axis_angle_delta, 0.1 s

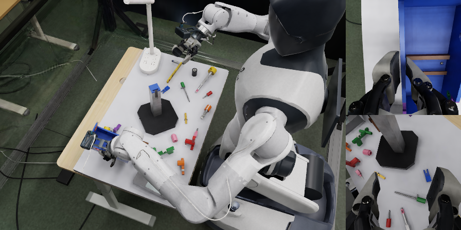R 417 -151 241, 42 74 -53, 79 -58 -19, 70. L 561 331 118, 58 -8 -81, 3 -99 12, 6. Camera 110 743 1244, 19 -51 -84, -94 -35 0

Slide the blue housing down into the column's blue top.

right position: 0.4 2.6 -0.1; rotation: 0.88 -0.15 0.45 6.0; gripper: 7.0
left position: -1.3 -1.8 1.1; rotation: -0.29 -0.81 -0.52 5.8; gripper: 0.0
